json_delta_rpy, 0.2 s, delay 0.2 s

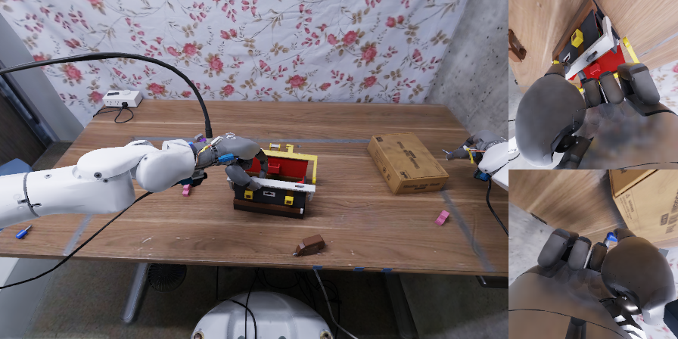R 586 -541 97, 41 9 -91, -40 91 -9, 12, tips -36 -151 232, -37 -172 233, -13 -138 139, 5 -143 129, 24 -149 124. L 453 14 134, -5 -34 -94, 97 -24 3, 17, tips -53 154 222, -52 179 223, -25 148 130, -6 153 123, 13 163 111. Camera 39 18 617, 69 2 -73, 1 -100 -1

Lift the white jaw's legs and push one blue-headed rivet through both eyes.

{"right": {"position": {"x": -8.0, "y": 19.0, "z": 3.9}, "rotation": {"roll": -1.2, "pitch": -1.2, "yaw": 2.6}, "grip": 0.00}, "left": {"position": {"x": -1.3, "y": 0.0, "z": -0.5}, "rotation": {"roll": -0.7, "pitch": -2.7, "yaw": 0.3}, "grip": 0.00}}
